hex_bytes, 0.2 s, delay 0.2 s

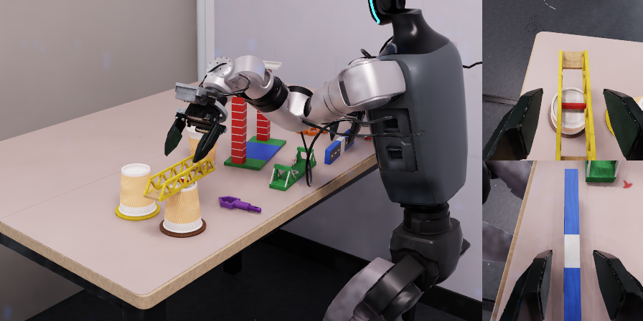R 236 527 1473, -31 75 -58, -89 -1 46, 37. L -97 422 1092, -41 61 -67, -85 0 52, 56. Camera 564, 0 37 93, 100 -1 0

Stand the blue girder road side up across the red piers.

7E87FD83E7FF80A80188F8008008008008008004DF
